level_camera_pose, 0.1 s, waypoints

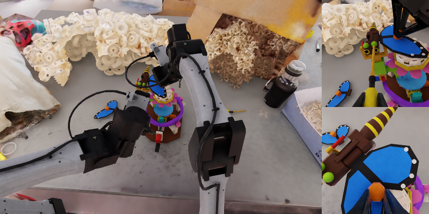R -4 522 516, -39 83 40, 82 11 57, 16. L -78 511 390, 9 34 94, 96 23 -17, 12. Camera 761, 0 80 61, 100 0 0
R499630379461583540582511557016 L480628348509534594596523483012

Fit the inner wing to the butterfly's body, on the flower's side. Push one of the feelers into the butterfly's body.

R499630379461583539581511557001 L480631347508537593594527481000
